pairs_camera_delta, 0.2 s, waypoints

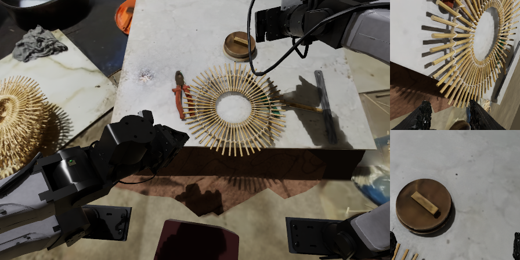R 213 -286 504, -2 -47 88, 98 -18 -7, 94. L -34 27 476, 60 -19 77, 50 -67 -56, 33. Camera 703, -3 -36 -93

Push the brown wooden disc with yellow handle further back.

done
